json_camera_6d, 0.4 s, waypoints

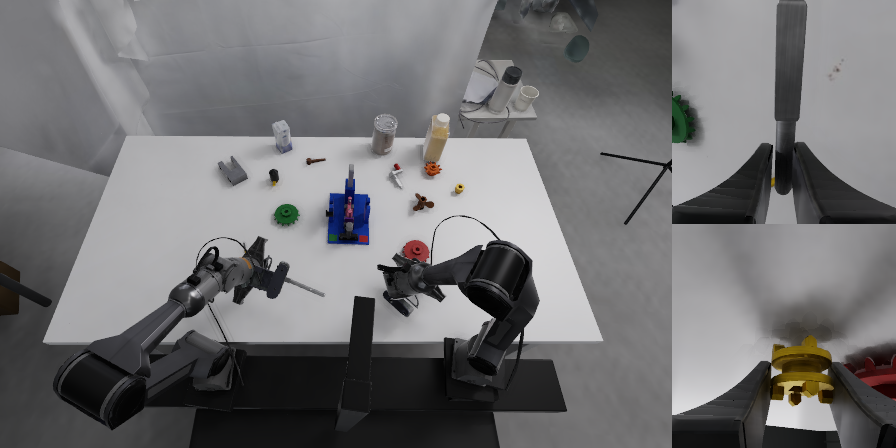R 241 136 978, 47 4 88, -67 -63 39, 33. L -183 113 900, 17 9 98, -36 93 -3, 10. Camera 927, 2 -52 -85
{"right": {"position": [0.241, 0.136, 0.978], "rotation": [-0.573, 0.773, 0.271, -0.670, -0.633, 0.387], "gripper": 0.033}, "left": {"position": [-0.183, 0.113, 0.900], "rotation": [0.916, 0.352, -0.191, -0.363, 0.931, -0.027], "gripper": 0.010}}

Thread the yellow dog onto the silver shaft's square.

{"right": {"position": [0.210, 0.131, 0.940], "rotation": [-0.667, 0.726, 0.168, -0.669, -0.682, 0.295], "gripper": 0.000}, "left": {"position": [-0.183, 0.113, 0.900], "rotation": [0.916, 0.353, -0.192, -0.365, 0.931, -0.027], "gripper": 0.000}}
